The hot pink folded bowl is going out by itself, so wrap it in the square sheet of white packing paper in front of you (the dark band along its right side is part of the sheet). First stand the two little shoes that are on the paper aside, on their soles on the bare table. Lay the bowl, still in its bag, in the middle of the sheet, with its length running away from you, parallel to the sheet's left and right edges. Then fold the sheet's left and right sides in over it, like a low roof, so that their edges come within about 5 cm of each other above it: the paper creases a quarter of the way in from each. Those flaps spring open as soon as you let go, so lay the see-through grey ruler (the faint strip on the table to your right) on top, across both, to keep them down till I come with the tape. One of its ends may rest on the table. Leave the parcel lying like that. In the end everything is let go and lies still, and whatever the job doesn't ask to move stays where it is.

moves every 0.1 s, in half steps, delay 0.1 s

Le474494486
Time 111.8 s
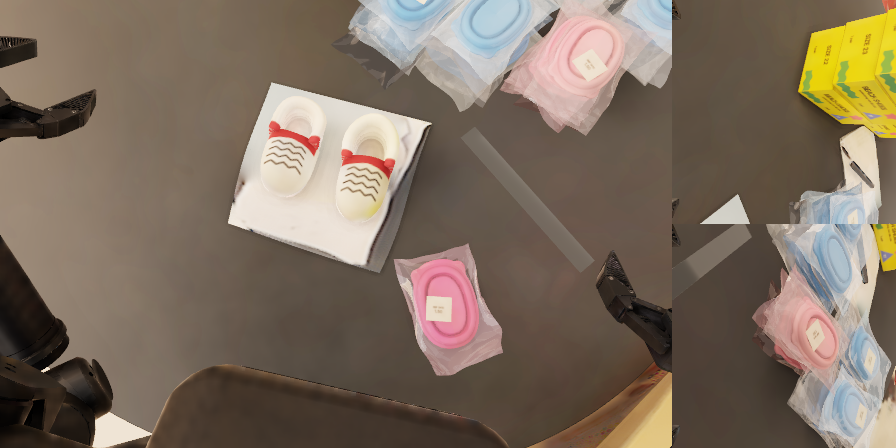C579 R594665277504559580600501494103e546651165 L411661339551558563576503435104e413656231

Le449486472
L497504495e435478465
L497506495e433474465
L496506493e434470467
L496506493e436468469
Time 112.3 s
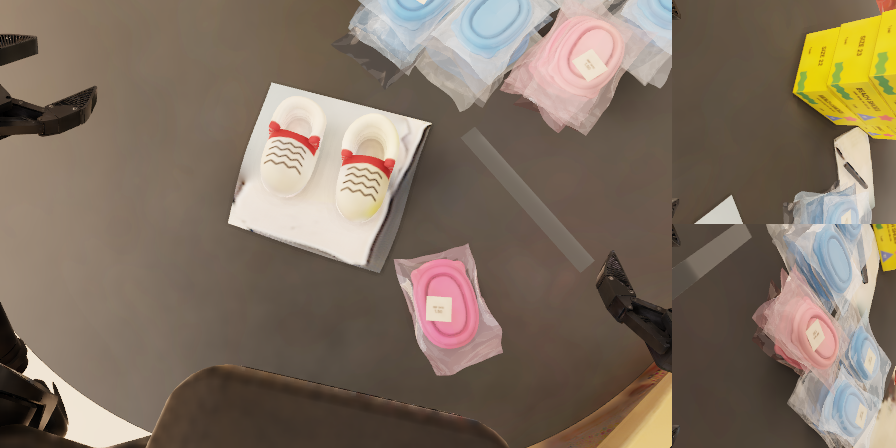C579 R594665277504559580600501494103e546651165 L411661340552557564576503436104e402652225

L494506493e430460468
L493508496e424452470
L495508495e422446470
L499506496e423442472
L500504498e424436476
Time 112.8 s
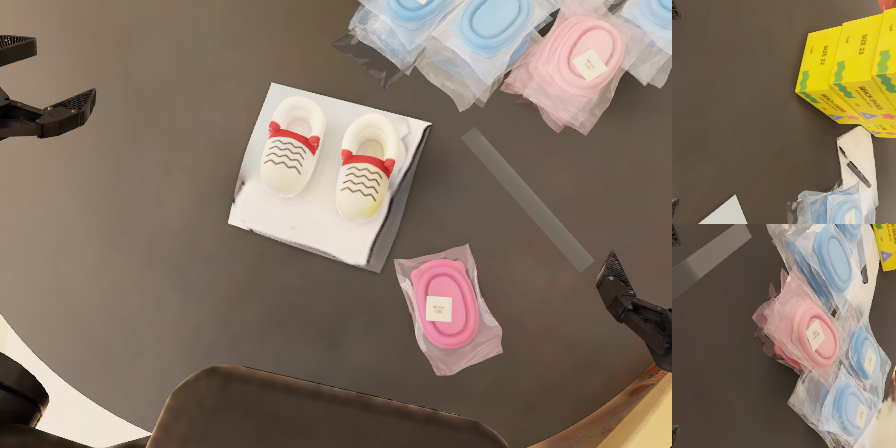C579 R594665277504559580600501494103e546651165 L411661339551558564576503435104e390645219

L501504498e426432478
L501504498e429428481
L503502497e445440487
hold
L505496503
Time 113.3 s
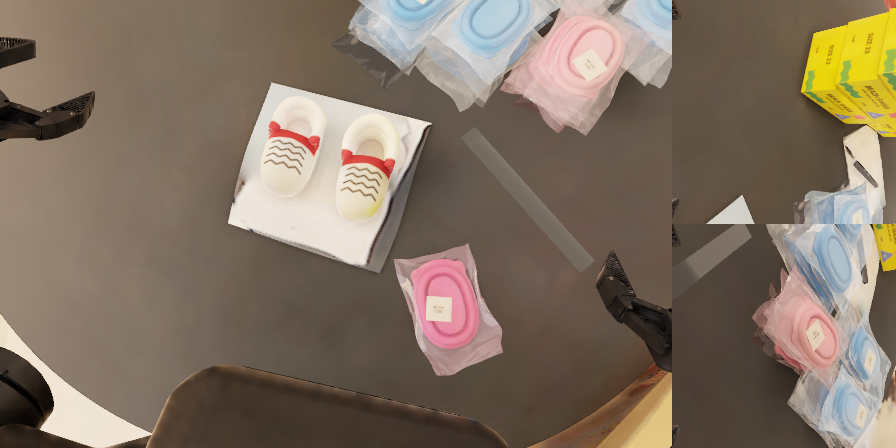C579 R594665277504559580600501494103e546651165 L410662338551559563576504435104e378634216

L505496505
L503496503
L504498499
L529506491494494501500
L557514481487490505500
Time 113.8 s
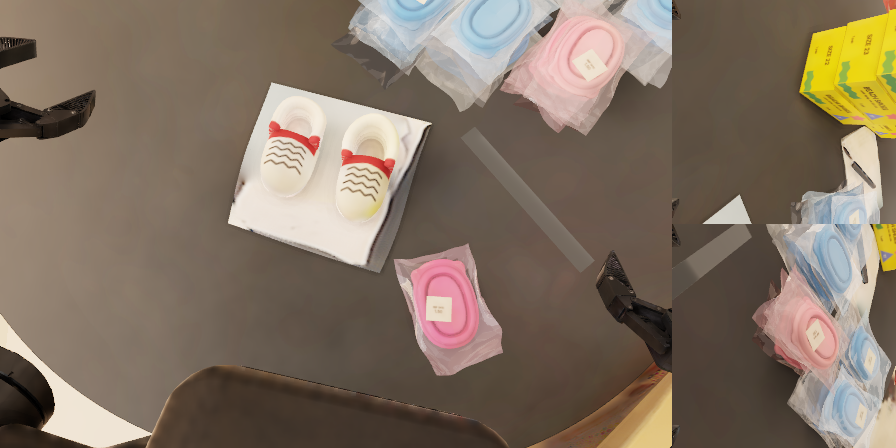C579 R594665277504559580600501494103e546651165 L411662339550560563577503437104e377633216

L577512476487492505500
L575510479489492505500
L575510479489492505500
L576506483489492505500
L578504484489492505500
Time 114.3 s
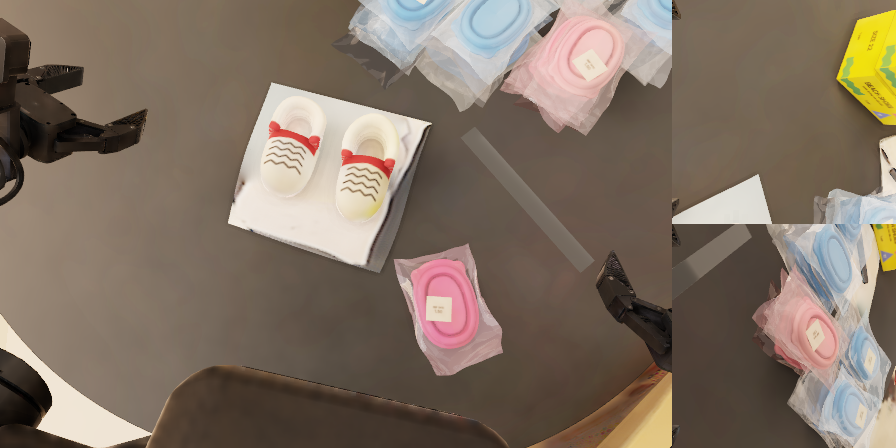C579 R594665277504559580600501494103e546651165 L425668332538571559583500445104e381638222

L581504486491492504500
L579502486491492504500
L565512479485486508500e483480572
L575516471482484509500e482476577
L582518467478484510500e471464580
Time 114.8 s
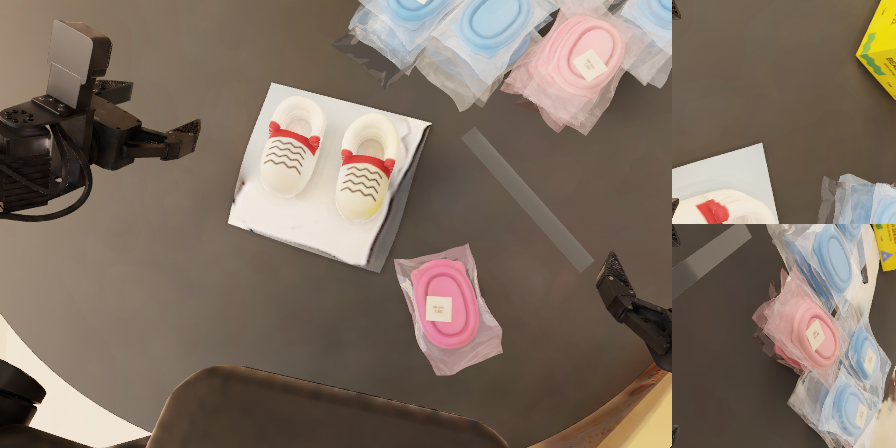C579 R594665277504559580600501494103e546651165 L441671329532577556587500451104e385642236

L585524460474482513500e468454587
L581532454471482516500e478456592
L571536453473484515500e496468588
L565532463479490514500
L566524475484494510500
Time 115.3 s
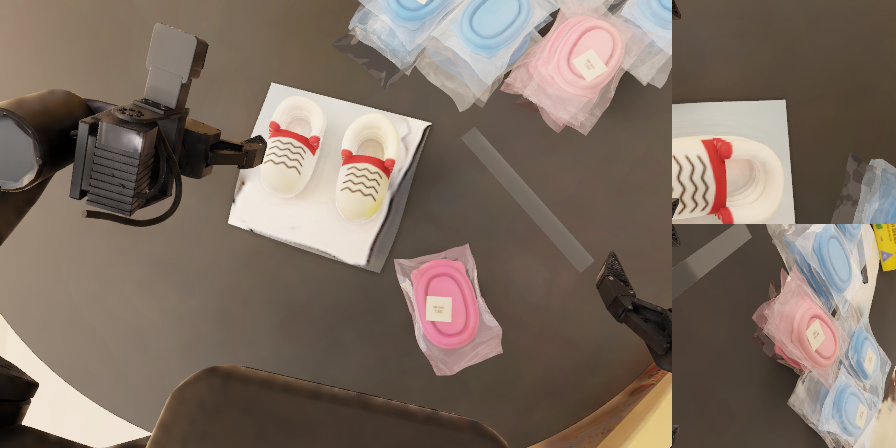C579 R594665277504559580600501494103e546651165 L459676321518587545593499463104e383636252

L567518481487496505500e530494560
L546508486492498500500e504476548
L525508492495500503500
L524512490493500504500
L528514489493500504500e509482537
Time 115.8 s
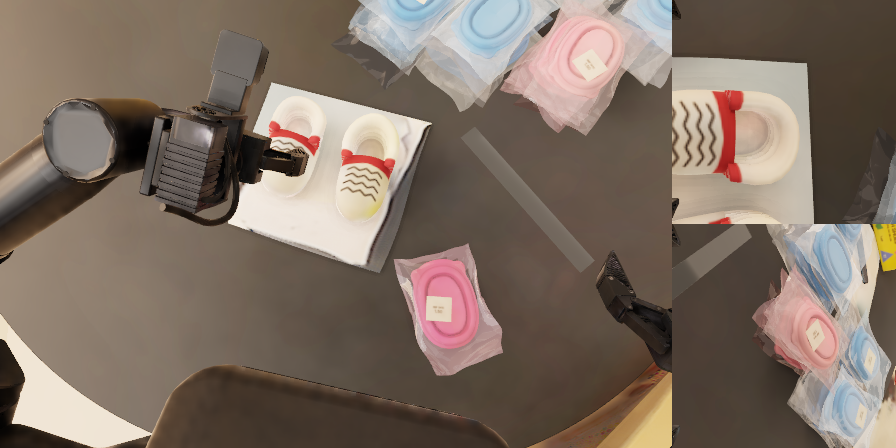C579 R594665277504559580600501494103e546651165 L471680317514592538594500467104e388635264

L521510495e506480531
L516508496497500503500
L511506495
L511506493496500501500e501484520
L509506494e496476524
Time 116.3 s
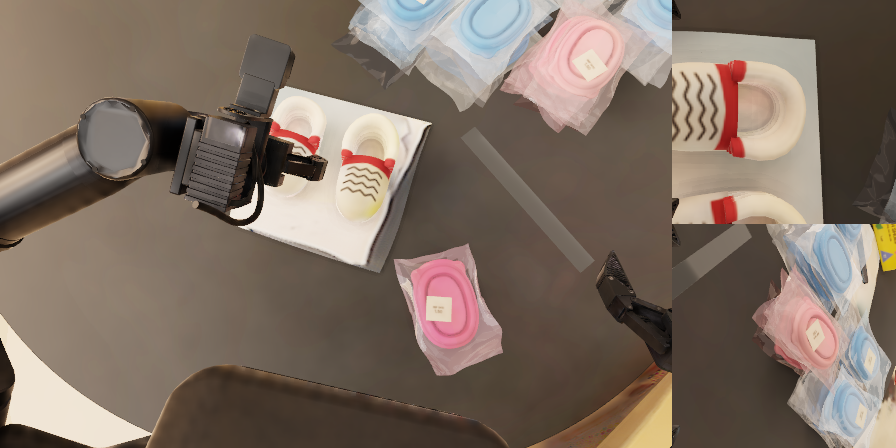C579 R594665277504559580600501494103e546651165 L477683315512593535594500467104e391633269

L501504498497500503500
L503502497
L505504497
L507506494e497476521
L501504496e493474520
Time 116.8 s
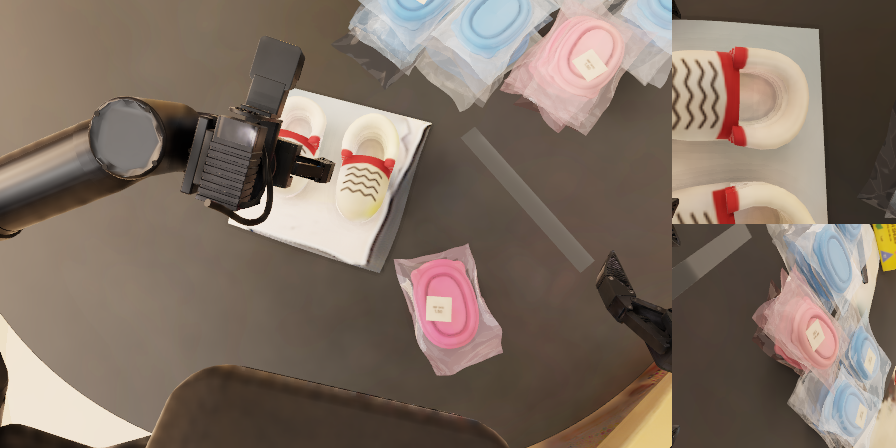C579 R594665277504559580600501494103e546651165 L479684315512594533594500467104e391630273

L490498502
L496498499
L497502495
L497502497
hold
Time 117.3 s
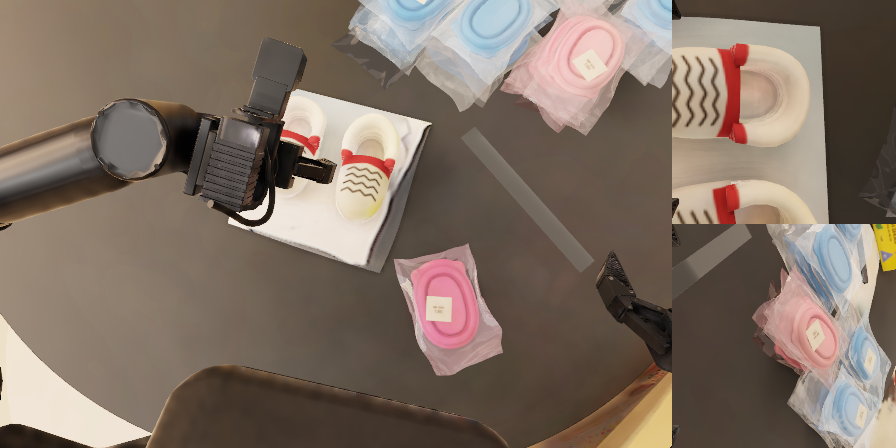C579 R594665277504559580600501494103e546651165 L479684315512594533594500467104e390627275

hold
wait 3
L497522519
L493544539
L491544539
L498548525e509496510
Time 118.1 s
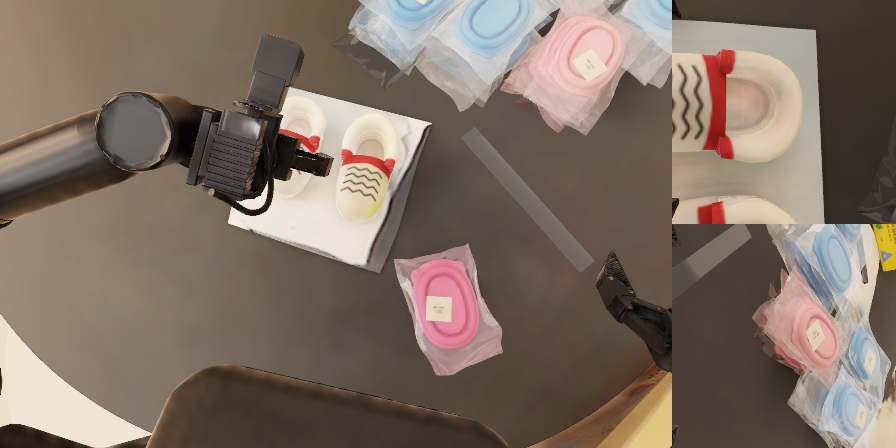C579 R594665277504559580600501494103e546651165 L478690319511594533594500467104e391627275

L505554519e513502509
L501536510
L503532505
L507536504
L502536501
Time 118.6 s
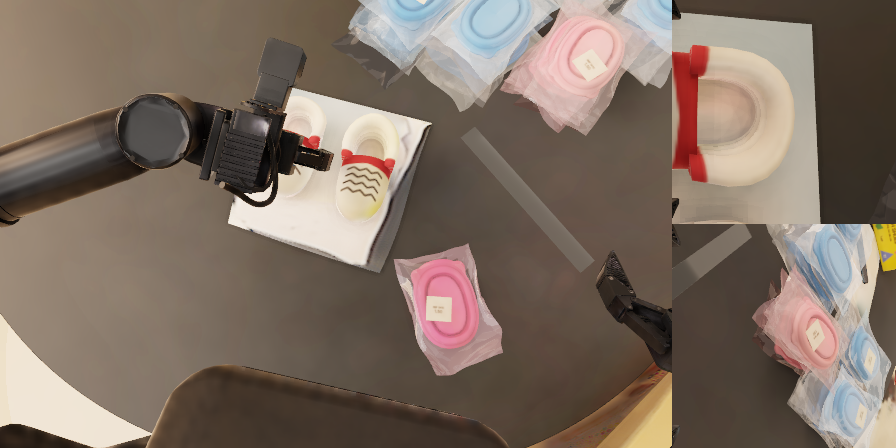C579 R594665277504559580600501494103e546651165 L478699324511593534594500467104e392628276

L503518497498500500460
L503506497498500500460
L503502497498502500461
L502500500500502500477
L502500500500500500479
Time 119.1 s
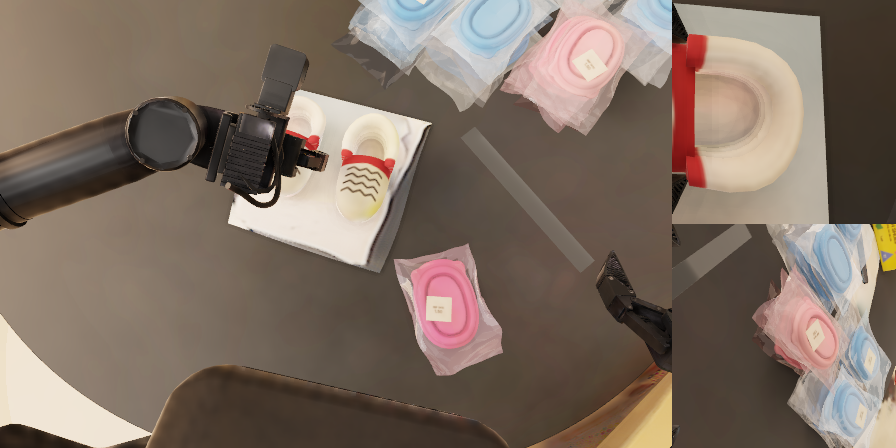C579 R594665277504559580600501494103e546651165 L478703323511594533594501467082e394629276

L502500500500500500479
L500500500500500500479
L500472500
L500444500
L501454506
L500482508
hold
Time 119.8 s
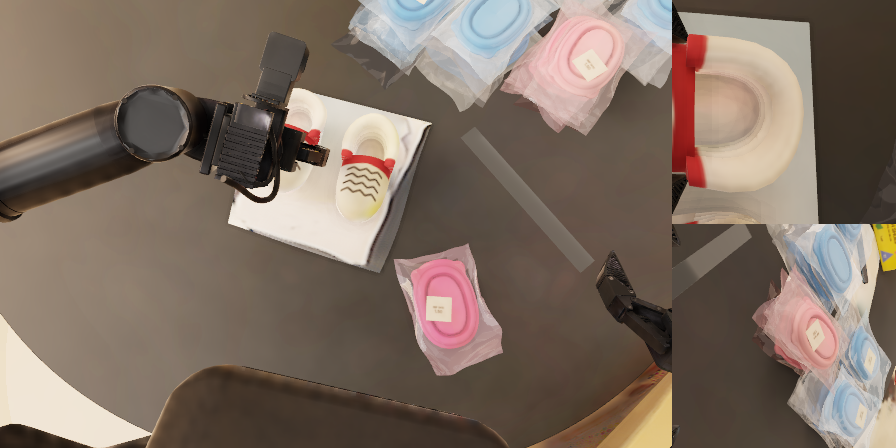C579 R594665277504559580600501494103e546651165 L479696323511594532594500467082e392627277

hold
L469500500
L439500497
L418500496
L441500496
L443502496
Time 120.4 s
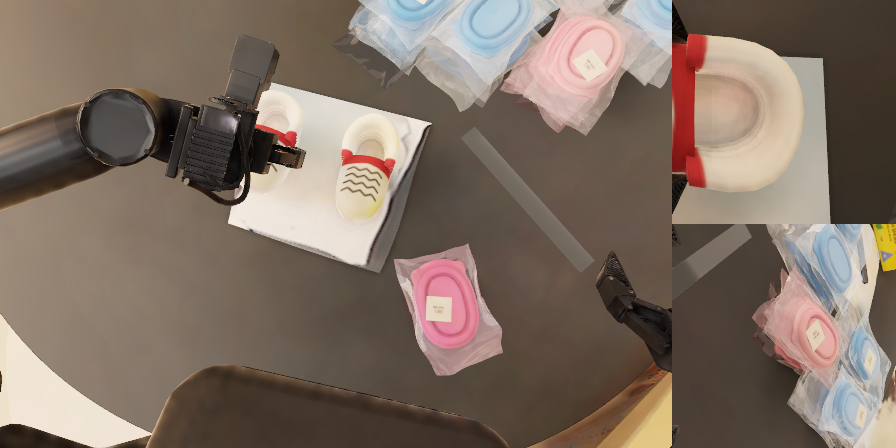C579 R594665277504559580600501494103e546651165 L468696322511594532594500467082e384622273

L436500494
L418502496
L442502498
L443502496500496502490
L436500494
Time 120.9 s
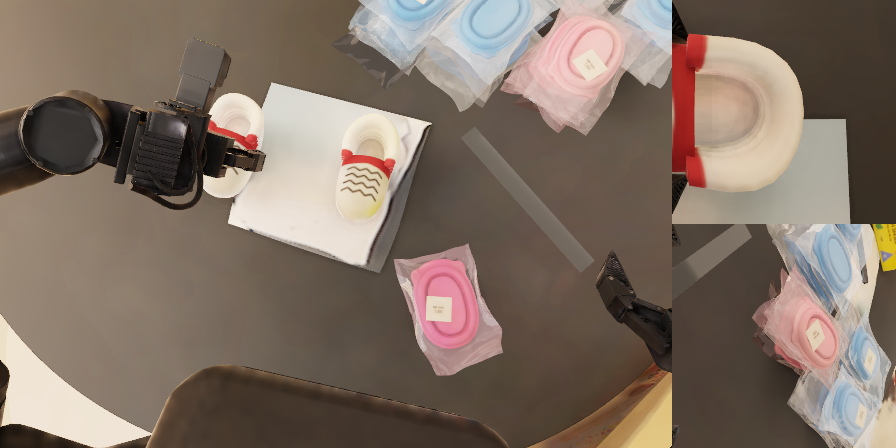C579 R594665277504559580600501494103e546651165 L454696321511594532594500467082e374612268

L416500495
L441500496
L443508496
L438514493
L428516492
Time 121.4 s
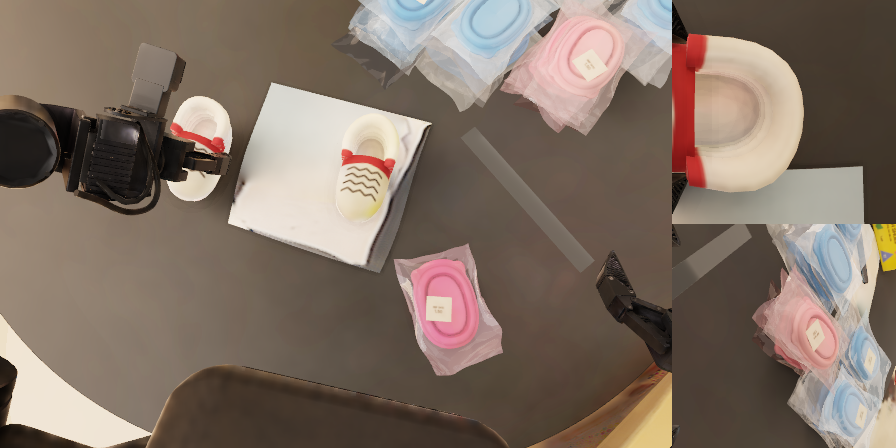C579 R594665277504559580600501494103e546651165 L441697320512594533595499468082e367601264

L457530492
L486542495
L501530496498500499522
L503512497498500499522
L500500502500500500519
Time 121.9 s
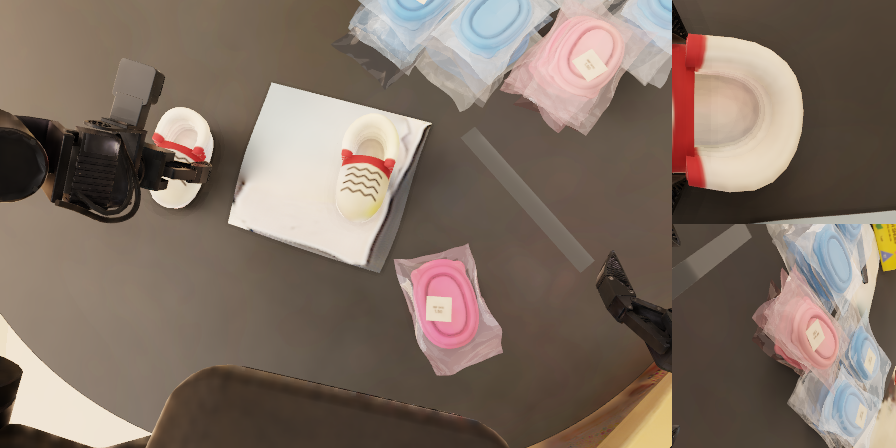C579 R594665277504559580600501494103e546651165 L433703319511594532595500468088e365597262

L500500502500498500509
hold
hold
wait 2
L500464498
L499430496
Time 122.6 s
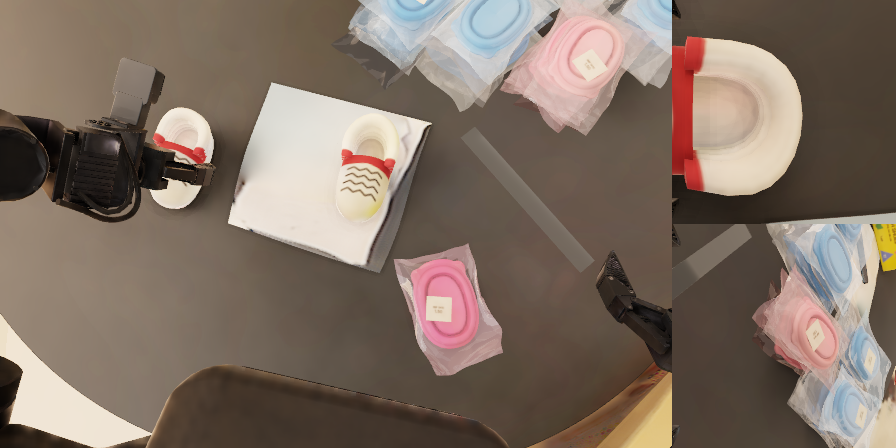C579 R594665277504559580600501494103e546651165 L433703319511594532595500469104e365596262

L495412503
L494414501
L494446501
L495480503
hold
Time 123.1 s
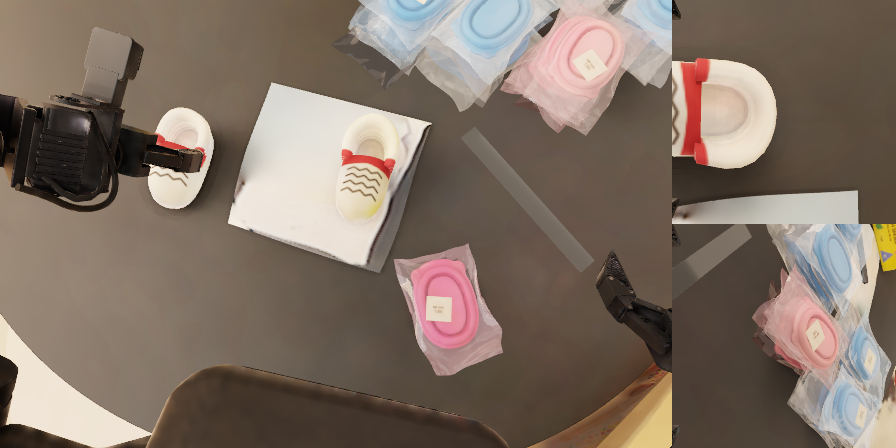C579 R594665277504559580600501494103e546651165 L433686319511594533595500469104e363585260

hold
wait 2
Re520490482
Re542476462
R506502492e552468454
R505502495e552464454
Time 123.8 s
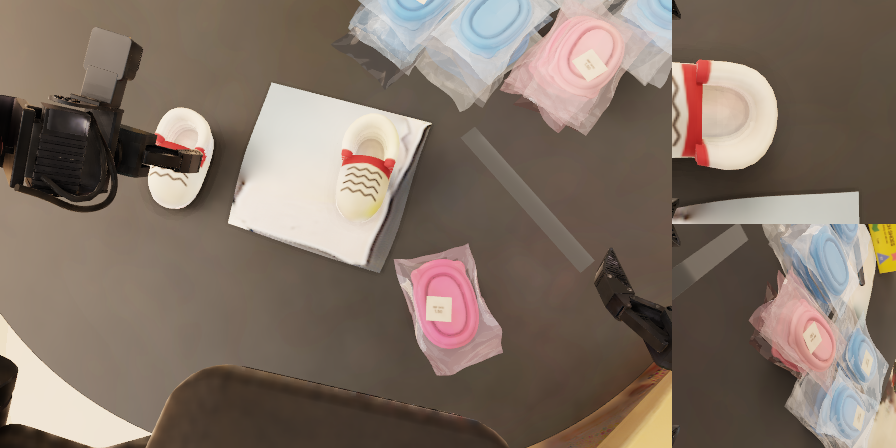C579 R593665278503559581600502495103e551649161 L433686319511594533595500469104e363585260

R509502494e558458454
R515504492e562450451
R515504492497504497500e564444453
R507500496e567440454
Re571432453
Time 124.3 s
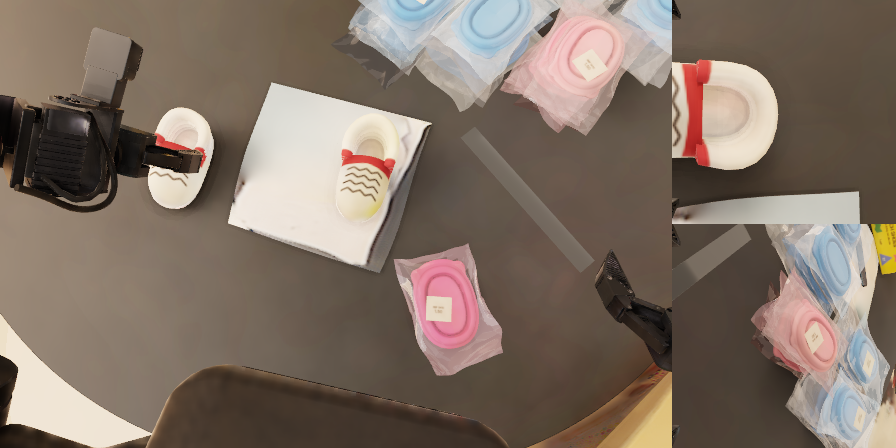C579 R593665278503559581600501495103e560642153 L433686319511594532595500469104e363585260

hold
R503502495
Re525474485
R499496502e526474487
hold
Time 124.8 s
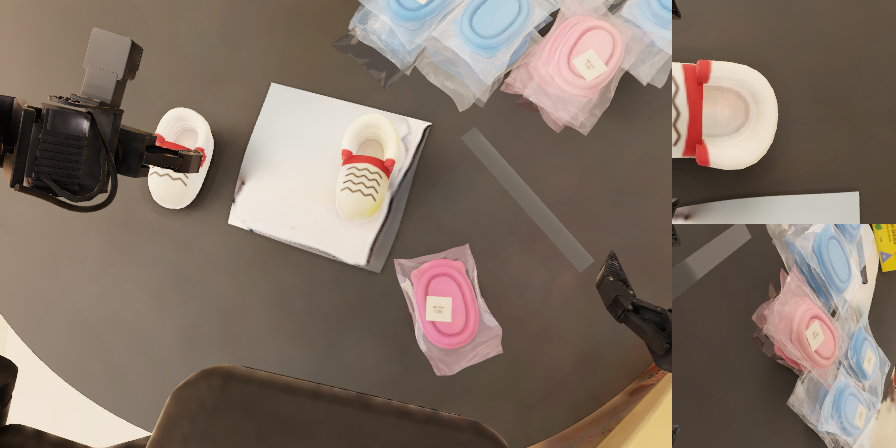C579 R594665277504559580600501495103e566636149 L433686319511594532595500469104e363585260

R469504510496502501500
R443510521490504502500
R419504531490502502500
R447494526
R445494526499500502500e507524544
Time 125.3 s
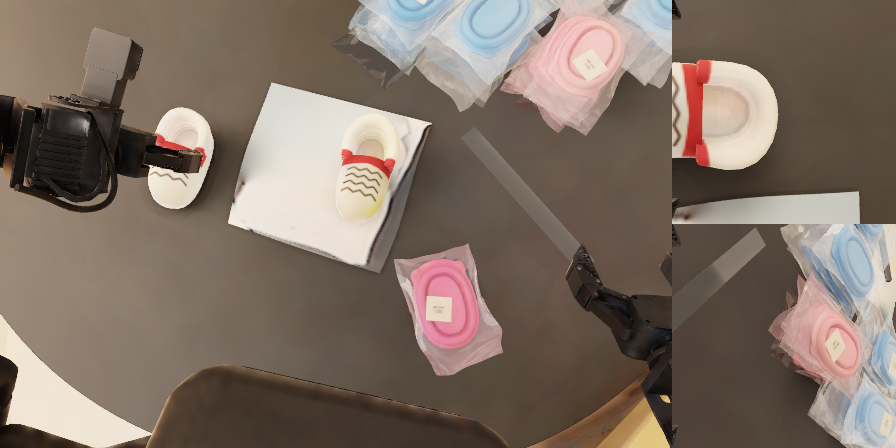C579 R585668279506565576600501491103e567641156 L433686319511594532595500469104e363585260

R438506524490502502500e498536565
R423504530490500502500
R449492527
R445494526499502502500
R438506522490504501500
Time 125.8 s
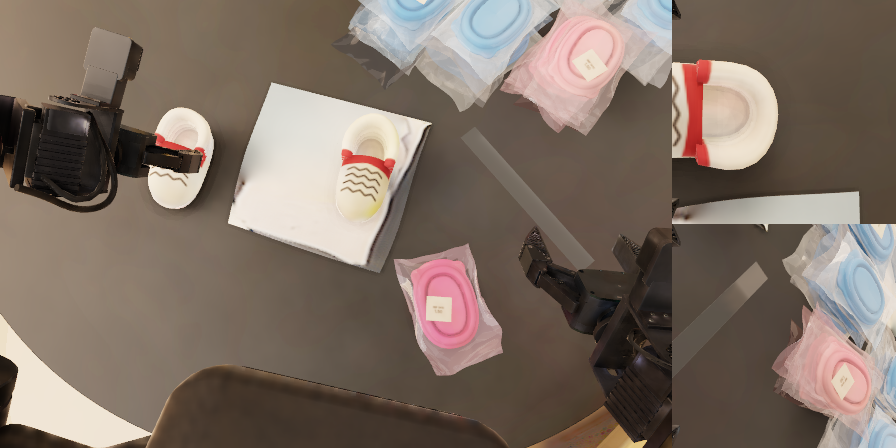C579 R572670284508570571599501488103e563650172 L433686319511594532595500469104e363585260

R425508529488502503500e513514569
R452506521492502502500
R447510518492502502500
R438512518488504503500e526496537
R421514522487502505500e541490541
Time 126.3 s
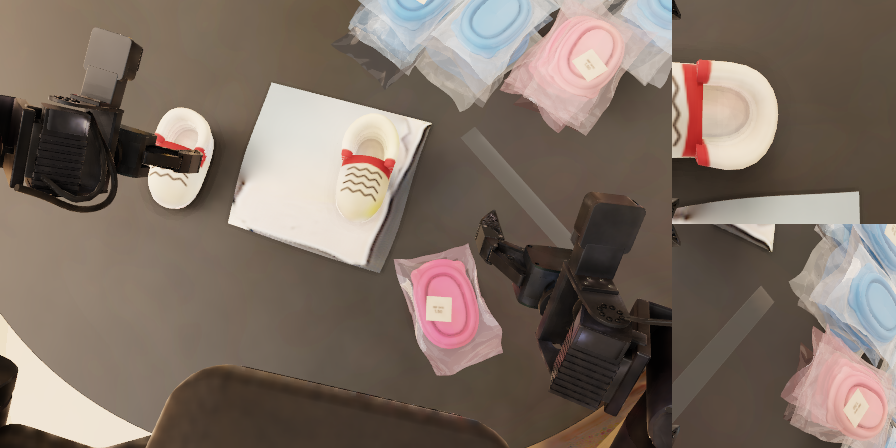C579 R558671289510575565599501484103e563653185 L433686319511594532595500469104e363585260

R453514510490500501500
R449512509490500502500
R445514512488504501500e546482544
R424516517486502503500e614442566
R458514505489500499500
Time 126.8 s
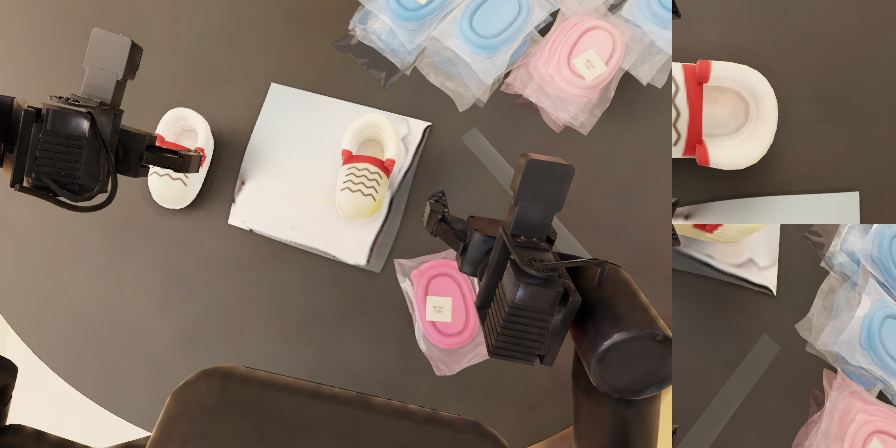C579 R542674295509580559598503480103e571650196 L433686319511594532595500469104e363585260

R464516503486500495500
R449520509484506500500e595404612
R450522513484504494500
R473516507488502493500
R475516506486502495500
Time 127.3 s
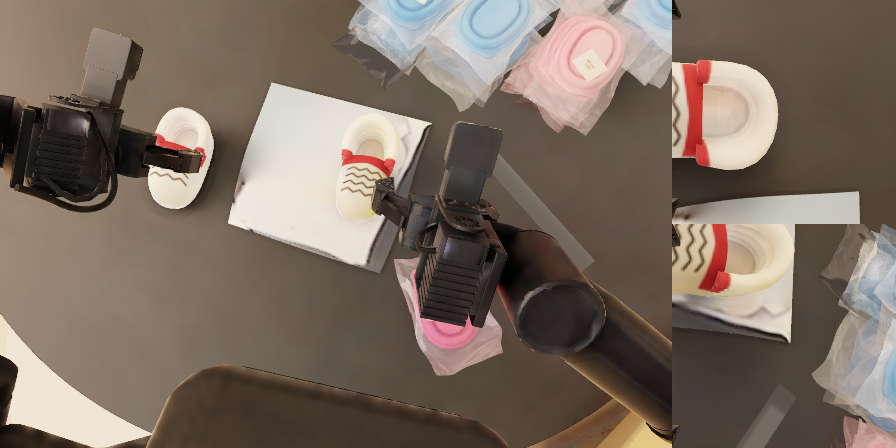C579 R527676299509585552598503479103e591632219 L433686319511594532595500469104e363585260

R459524508484506500500
R452524512483504498500
R470520505485504498500e481468563
R483518504487504497500
R484520502485504500500
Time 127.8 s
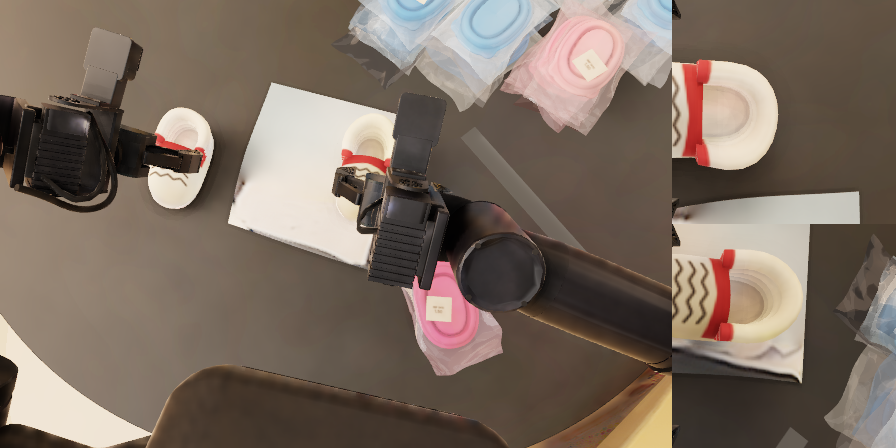C579 R515680303508589544598502479103e587623237 L433686319511594532595500469104e363585260

R482520501485506500500
R489518499487506499500e486478533
R493518496489504499500e493470531
R503514497491504496500
R503514495491506498500
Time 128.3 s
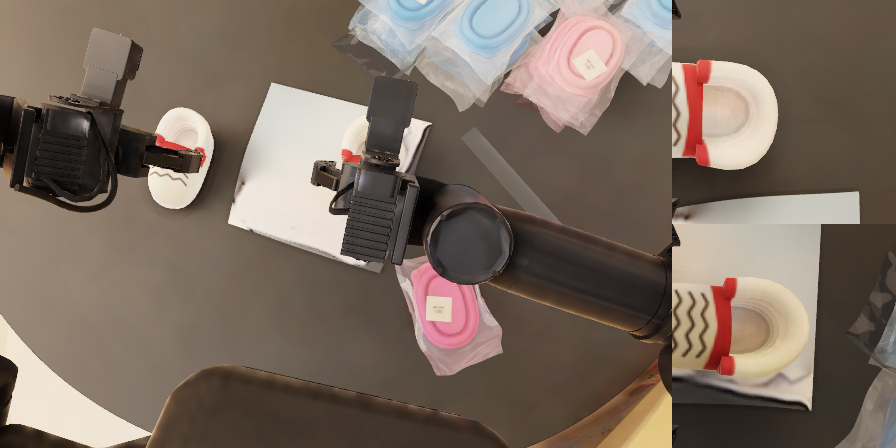C579 R508682306507592539598501479103e583619245 L433686319511594532595500469104e363585260

R502514493491506498500
R504514491489506499500e499470521
R502514491489504499500e500462525
R512508497495504495500
R513510493493506498500
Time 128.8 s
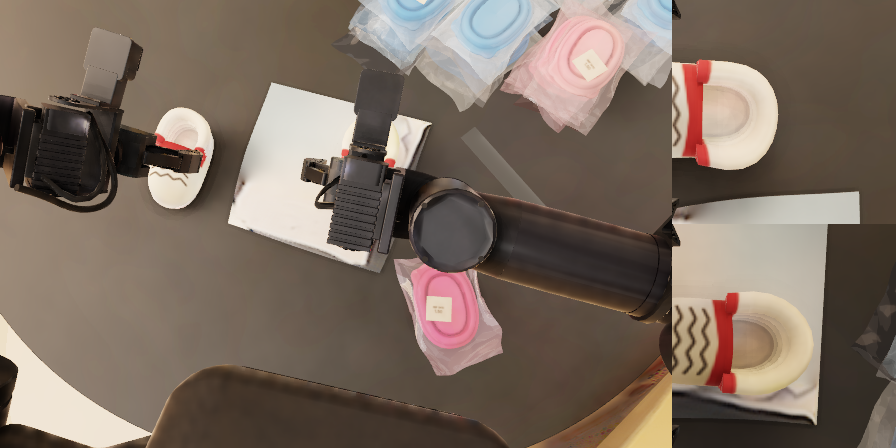C579 R505683307506593536598501479103e580615250 L433686319511594532595500469104e363585260

R515512488493506498500e504492501
R516510490493506498500e506492500
R516508490493506498500
R514508488494506500500
R511506493
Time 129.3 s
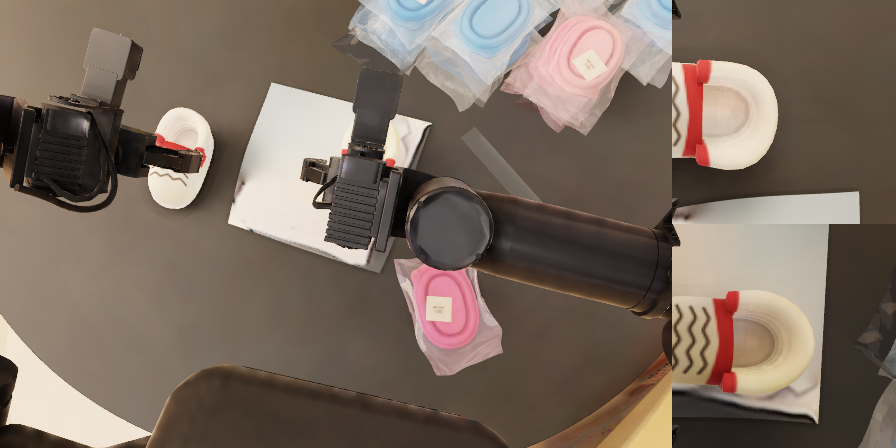C579 R505684306507593535598501478103e580613251 L433686319511594532595500469104e363585260

R509504496
R505502497
R503502497
hold
hold
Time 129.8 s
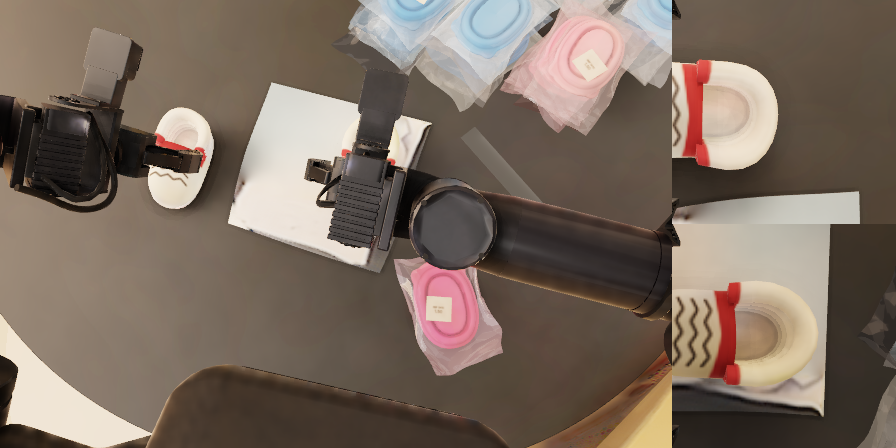C579 R506684306508594534597500476103e580614250 L433686319511594532595500469104e363585260

hold
R503526514500502500500
R505552530500506500500
R507554527500508498500
R504550516
R501550512e486500510
R502554508e486498510
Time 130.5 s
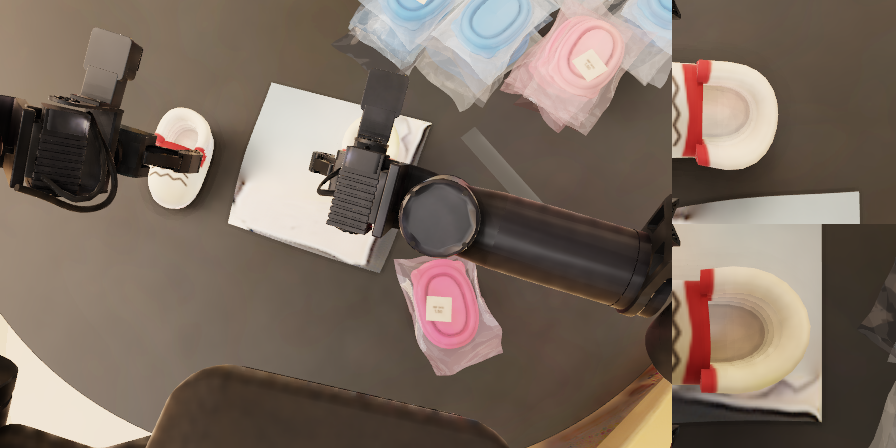C579 R508695311509594533596500473103e577616251 L433686319511594532595500469104e363585260

R504544509
R504528507
R501514504500500500460
R498506500500500500460
R498502500500500500462
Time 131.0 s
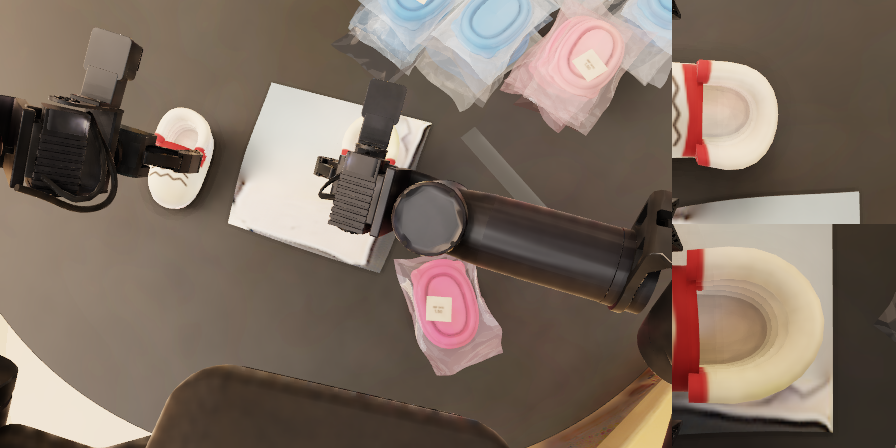C579 R508703312510594533596500472090e576617252 L433686319511594532595500469104e363585260

R498500500500500500478
R498500500500500500481
R498500500500500500480
R498502500500500500481
R498472500
R500444500
R498452507
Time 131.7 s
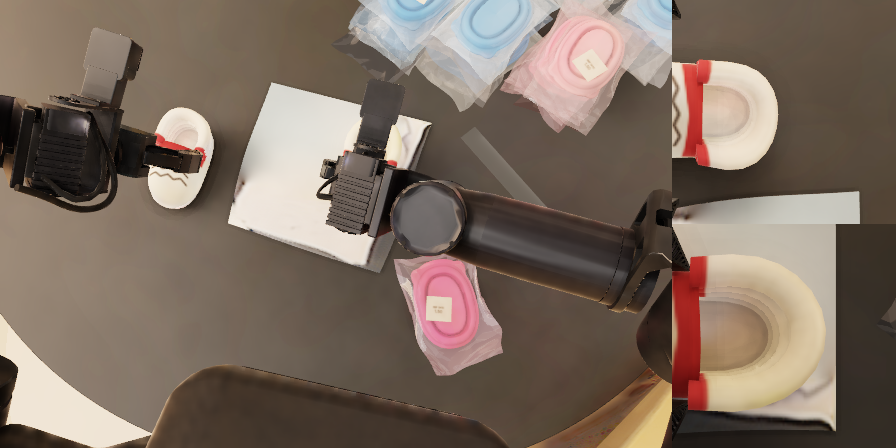C579 R508700311510594532596499472080e576616252 L433686319511594532595500469104e363585260

R501478510
R500496502
hold
R496498470500488500490
R493498442500476500490
R495500439500476500490
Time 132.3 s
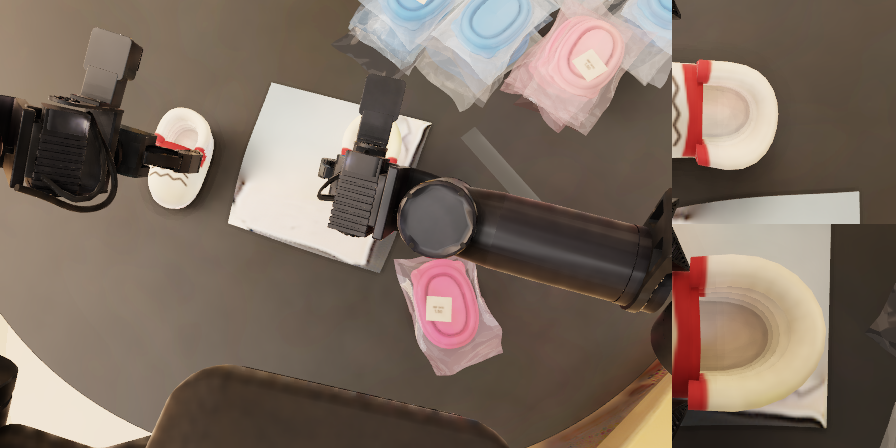C579 R507696308508594533597500478080e578614251 L433686319511594532595500469104e363585260

R495500441500476500490
R493500434500474500490
R493500440500478500490
R493500440500476500490
R493498434500472500490
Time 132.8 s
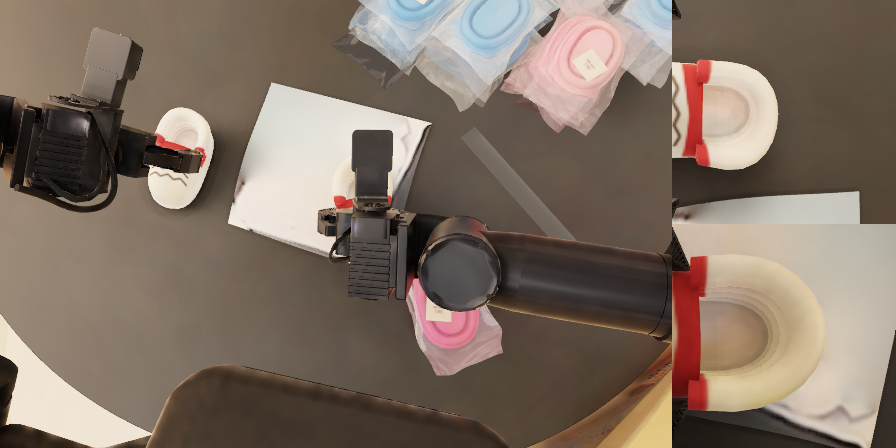C579 R505696292500594534600500499080e585613247 L433686319511594532595500469104e363585260

R495500439500476500490
R493500440500478500490
R493500434500474500490
R493500440500476500490
R495500439500478500490
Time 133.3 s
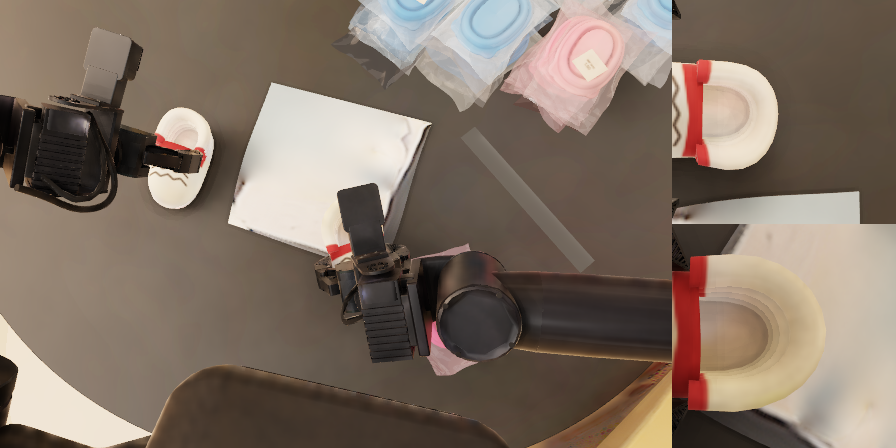C579 R503696276493594534598500521080e590612243 L433686319511594532595500469104e363585260

R491500434500474500490
R494502437498476500490
R495500439500476500490
R493498434500474500490
R492500436498478500490
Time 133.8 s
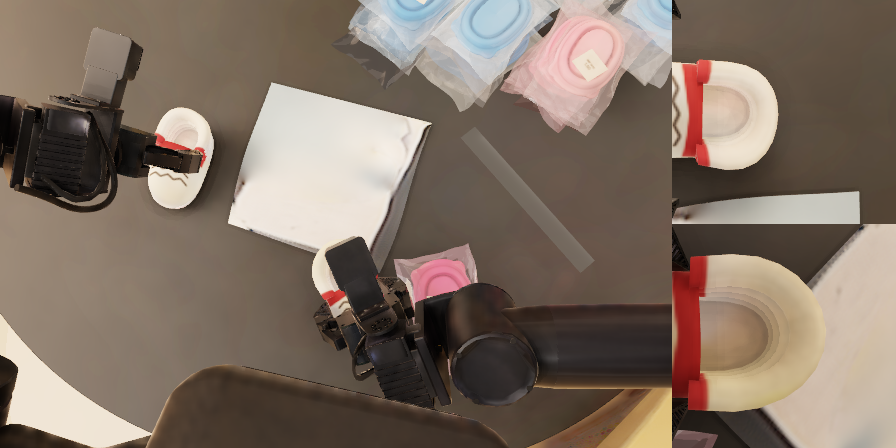C579 R502696261486594532591500542080e593611240 L433686319511594532595500469104e363585260

R493512442500478500490
R494522436500476500490
R495518450498484499490
R498524478498494499490
R498534499e497524486
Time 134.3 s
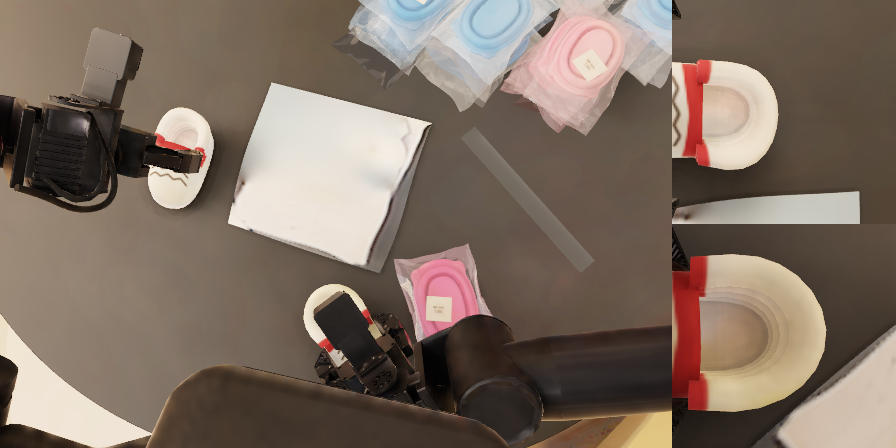C579 R500699248481594529582499557080e594613238 L433686319511594532595500469104e363585260

R501528498498500500523e500520485
R499510496498502500523
R500502502500500500520
R498502500500500500509
hold
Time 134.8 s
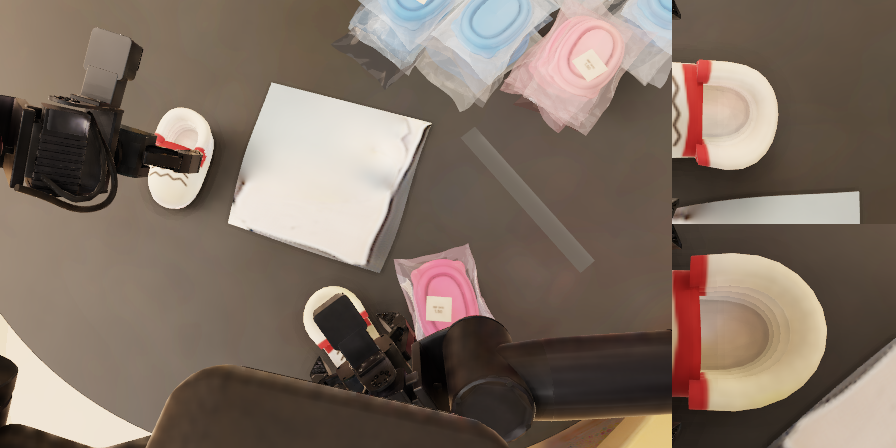C579 R500703248481594528582500557102e594615236 L433686319511594532595500469104e363585260

hold
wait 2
R500464500
R500428500
R498406507
R500406508
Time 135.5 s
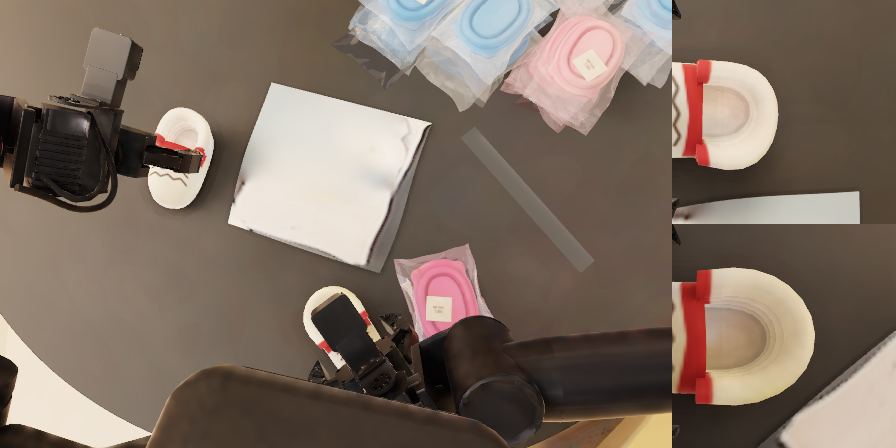C579 R500695247481595527582500557103e594613237 L433686319511594532595500469104e363585260

R500442508e510480499
R500478508e505496495
hold
hold
hold
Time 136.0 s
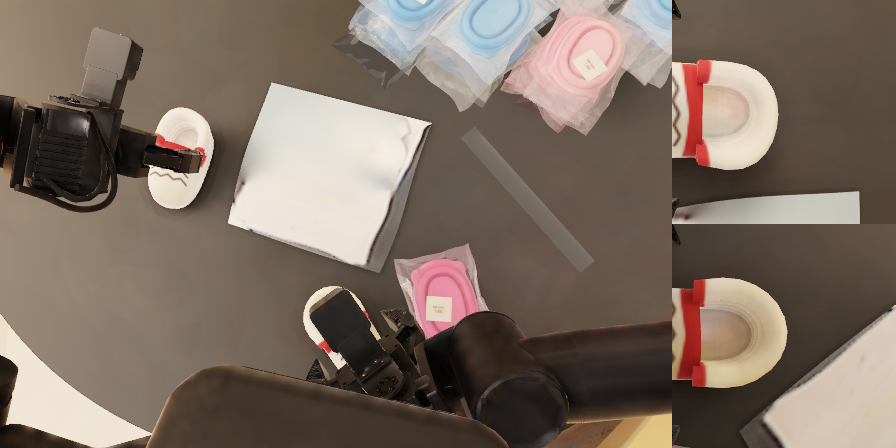C579 R500685248481594528582500557103e597608237 L433686319511594532595500469104e363585260

R530502496498508500500
R561502495498518500500
R577502493498522499500
R550502493498514499500
R548502496498514499500
R561502497498518499500
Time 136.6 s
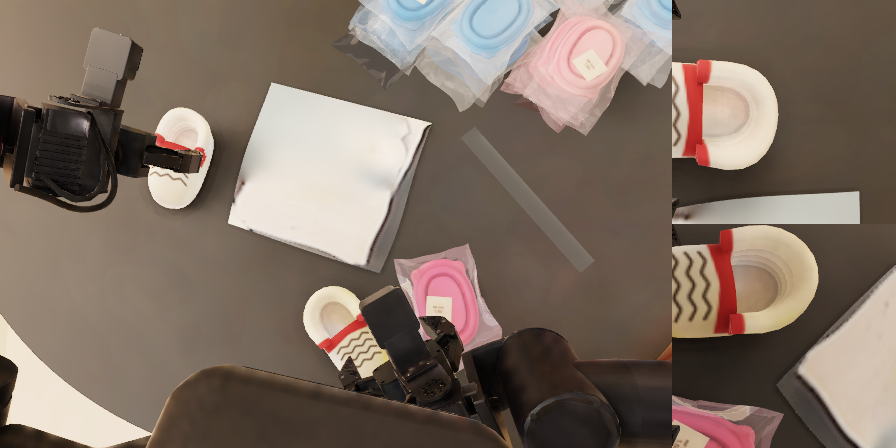C579 R513686247485595529589500546103e605605224 L433686319511594532595500469104e363585260

R577502495497522497500
R550500495498514499500
R549504504498512499500e518486440
R560508509498514499500e517484430
R569512511500518498500
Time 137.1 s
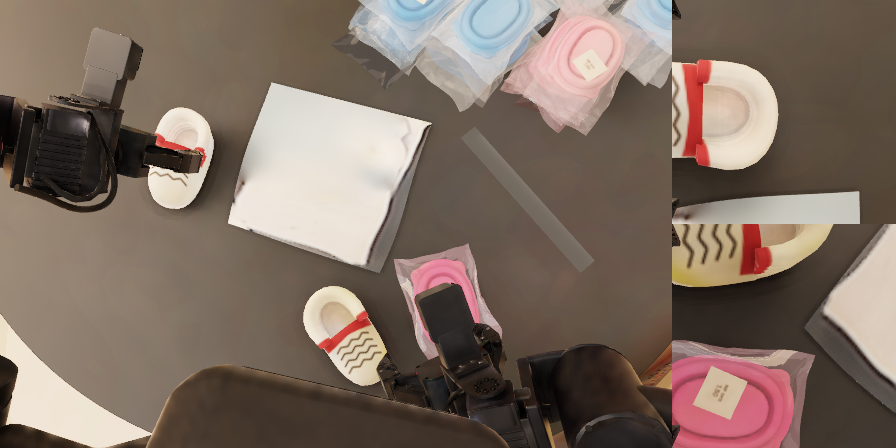C579 R527687247490595528594500533103e612600210 L433686319511594532595500469104e363585260

R543508506500512498500
R526512512
R520516522
R523516527
R519512524
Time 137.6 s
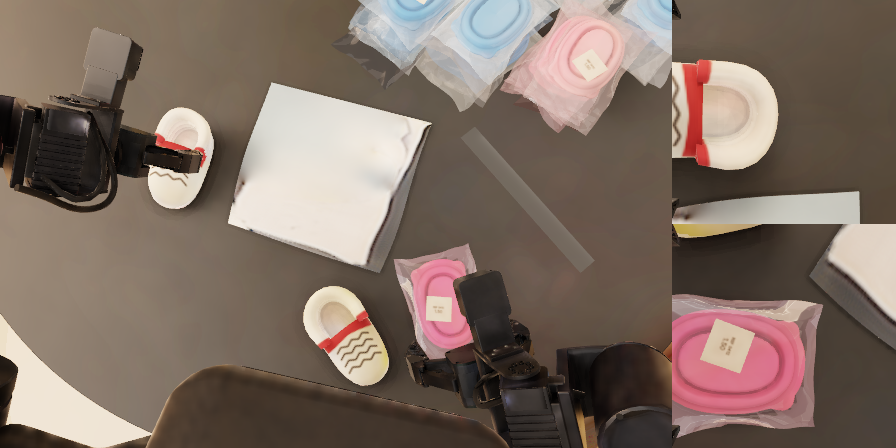C579 R536690250492596528596500527103e613597202 L433686319511594532595500469104e363585260

R515510519
R512508515
R510506514
R510506514
R510506514
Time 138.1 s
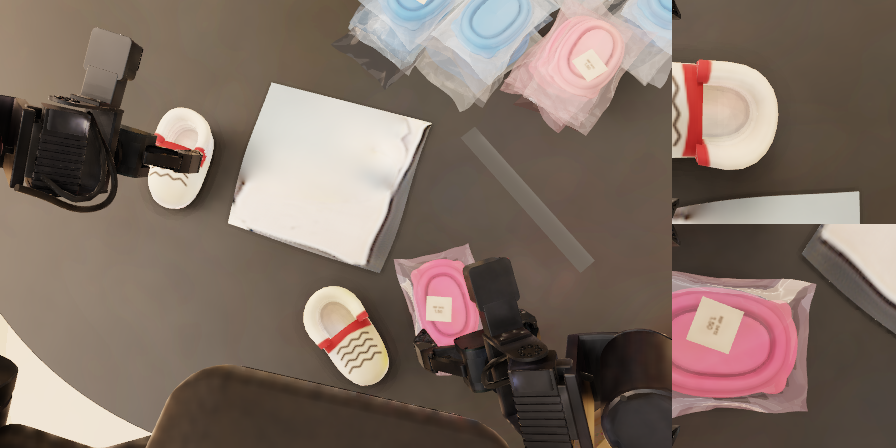C579 R539693254492596528596500527103e613597202 L433686319511594532595500469104e363585260

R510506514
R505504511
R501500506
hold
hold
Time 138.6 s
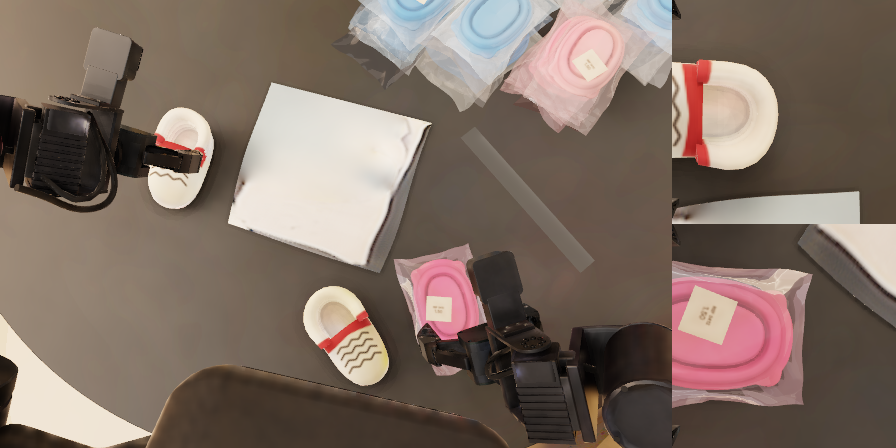C579 R540694255493596528596500527103e613597203 L433686319511594532595500469104e363585260

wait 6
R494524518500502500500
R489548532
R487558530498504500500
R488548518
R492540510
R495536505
